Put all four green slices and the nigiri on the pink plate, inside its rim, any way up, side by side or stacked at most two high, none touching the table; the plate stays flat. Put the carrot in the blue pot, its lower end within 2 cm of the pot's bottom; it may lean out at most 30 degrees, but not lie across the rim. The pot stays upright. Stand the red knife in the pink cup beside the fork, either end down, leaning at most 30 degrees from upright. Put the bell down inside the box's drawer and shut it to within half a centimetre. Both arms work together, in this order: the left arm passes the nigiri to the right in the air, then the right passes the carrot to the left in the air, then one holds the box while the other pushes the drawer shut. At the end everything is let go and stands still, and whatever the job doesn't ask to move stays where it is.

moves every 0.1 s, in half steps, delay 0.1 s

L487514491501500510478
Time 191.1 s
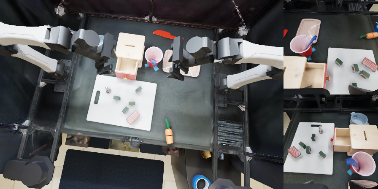C577 R531673318425566506510502599073 L469678321576565495492501400074

L475530479503502520478
L458550466504502536489
L444570461505500550509
L451568477507498546500
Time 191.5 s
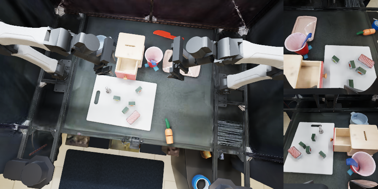C577 R531673318425566506510502599073 L467680316571569492489501401053

L443574481507496548500
L437574480509496550500
L447560481506496542500
L447562479508496544500
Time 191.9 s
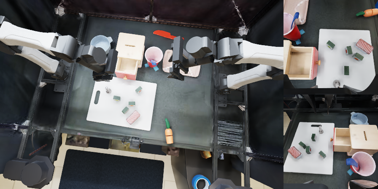C577 R531673318425566506510502599073 L460689311556583493487500401051

L451558485508494542500
L453556485508496540500
L461544490506496532500
L468538496505496524500
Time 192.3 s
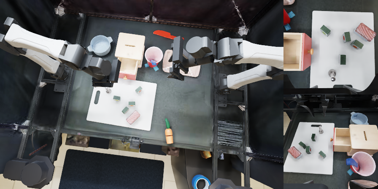C577 R531673318425566506510502599073 L455696307541591495487501401051

L472534496505496520500
L474538495505498518500
L474542497505498520500
L474544499505498520500
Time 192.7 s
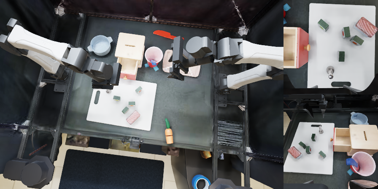C577 R531673318425566506510502599073 L453698306536593496487500401051

L474544499505498518500
L474544497505498518500
L474542497505498518500
L480536499505498516500
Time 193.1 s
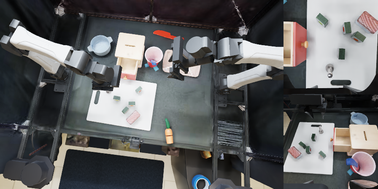C577 R531673318425566506510502599073 L451702305532595496488501401051

L482530501505498514500
L482526503505500512500
L482524503505500510500
L482524503503500510500
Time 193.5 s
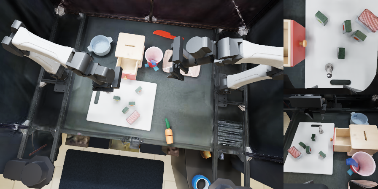C577 R531673318425566506510502599073 L451703305531595497488501401051

L482524503505500510500
L486518503502498508500
L492512502
L496506502
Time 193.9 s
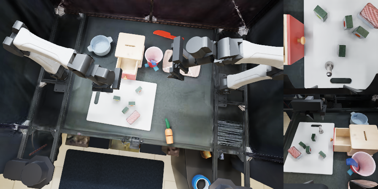C577 R531673318425566506510502599073 L449705305528596498488501401051

L498502502
hold
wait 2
L500520502
L502540504
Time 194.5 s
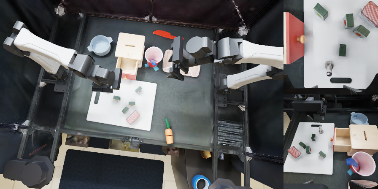C577 R531673318425566506510502599073 L449706305527596498488501401051

L504538502
L512538499
L520530495498502492500
L520532497498502492500
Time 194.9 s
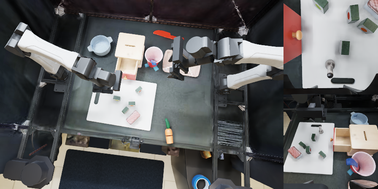C577 R531673318425566506510502599073 L447712305524597499488502401051

L518530497500502494500
L520524497498502494500
L520518497498502492500
L516516497498502492500
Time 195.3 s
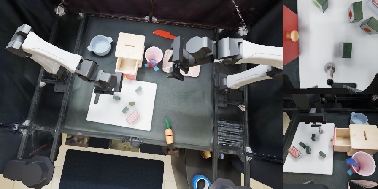C577 R531673318425566506510502599073 L448717305524597499488502401051

L516516497498502494500
L514516497
L514516497
L512510499
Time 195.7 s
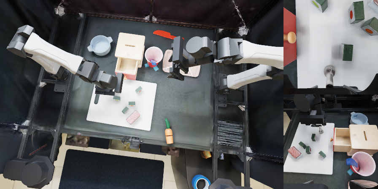C577 R531673318425566506510502599073 L448720305525597499488502401051

L512506499
L512502499
L510500499
L508500500
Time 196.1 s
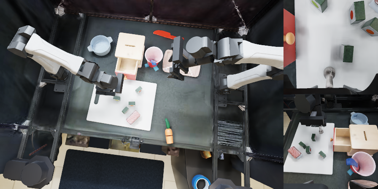C577 R531673318425566506510502599073 L449721305525597499488502401051

L508500500
L506500500
L504500502
hold
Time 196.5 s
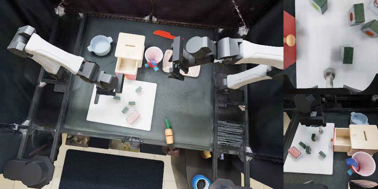C577 R531673318425566506510502599073 L450721305527596498488502401051

hold
hold
hold
L500500498500500500460
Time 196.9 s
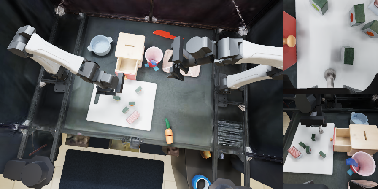C577 R531673318425566506510502599073 L450721305527596498487502401051

L500500498500500500460
L500500498500500500462
L500500498500500500483
L500500498500500500488
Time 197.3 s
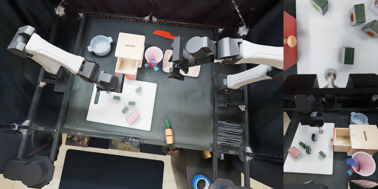C577 R531673318425566506510502599073 L450721305527596499487502401012

L500500498500500500488
L500500498500498500488
L500472500
L500442502
L495412516
L492390529
L485392561
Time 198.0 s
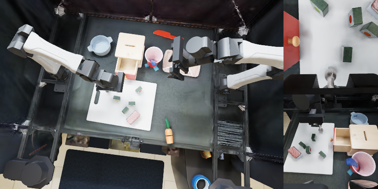C577 R531673318425566506510502599073 L451715306526597499488502401012

L477400585
L487420593
L499434584500510504490
L512440571500512504490
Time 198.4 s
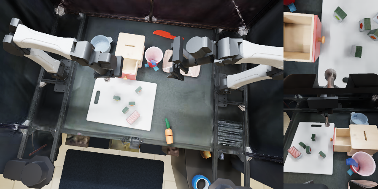C577 R531673318425566506510502599073 L451701321528596500493502400012

L528450563500514502490
L539458560500512504490
L541464558498512504490
L555472547498510502490
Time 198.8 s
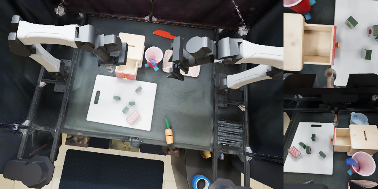C577 R531673318425566506510502599073 L457695330528596500491502400012

L564480534498510502490
L547486515498508502490
L540506506498506502490
L530522502
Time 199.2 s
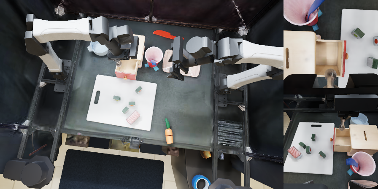C577 R531673318425566506510502599073 L467694336527596499488502401012

L526544503
L524564503
L518570501500502494490
L514568501500502494490
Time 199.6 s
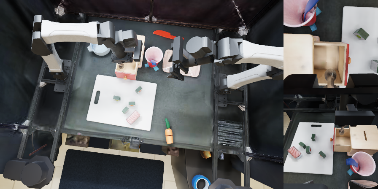C577 R531673318425566506510502599073 L469702336523597498488501401012

L520552501499502490490
L522542501501502490490
L520532501501502490490
L518526501500502492490
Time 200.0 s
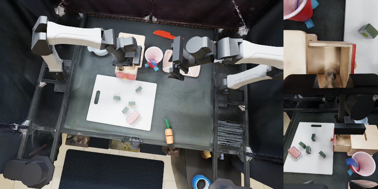C577 R531673318425566506510502599073 L469712336523597498488501401012

L516520503500502494490
L512518501
L510518501
L506520500
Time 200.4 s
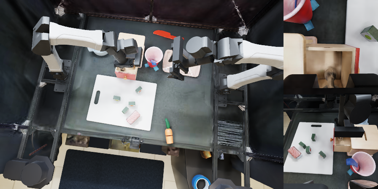C577 R531673318425566506510502599073 L470716336525597498487502401012

L506518500
L506516500
L506510500
L506506500
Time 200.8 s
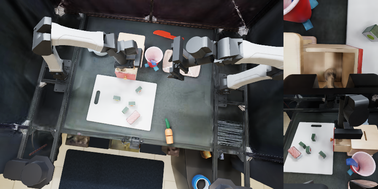C577 R531673318425566506510502599073 L470718336525597498487502401012

L504502500
L504502500
hold
hold
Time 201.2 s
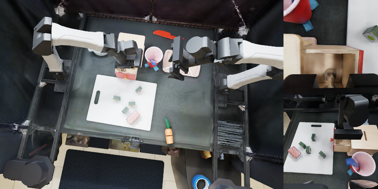C577 R531673318425566506510502599073 L471719336526596498487502401012

L500502500500502500514
L500502500500502500512
L500500500500500500512
hold
hold
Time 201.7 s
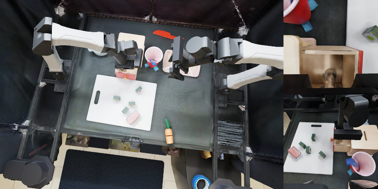C577 R531673318425566506510502599073 L471719336526596498486502401023

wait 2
L500470500
L500438500
L502416492
L503404486
L496426458502490494500
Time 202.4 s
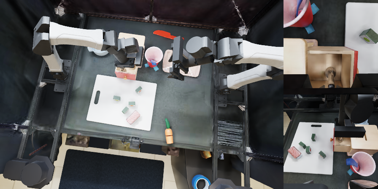C577 R531673318425566506510502599073 L473712336527596498486502401023

L488448431503480490500
L488462423505476488500
L492470420507468482500
L504478430509460475500
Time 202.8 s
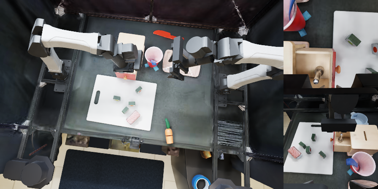C577 R531673318425566506510502599073 L472707325530595499489502401023

L510482433509458473500
L516484429508456471535
L520484427508454467535
L520484431508454467523
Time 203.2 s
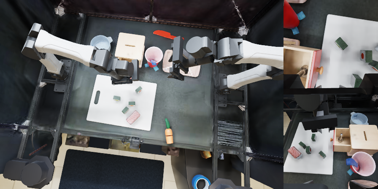C577 R531673318425566506510502599073 L472707312536593507503507400046

L518484431508454465500
L520486431508454465500
L520492435508454467500
L520500433508454469500
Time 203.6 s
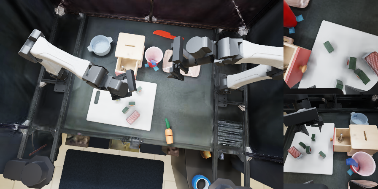C577 R531673318425566506510502599073 L473707298546587517520509402059

L524502431508454467500
L526494430506456468500
L526490428506456466500
L524490431506454466500
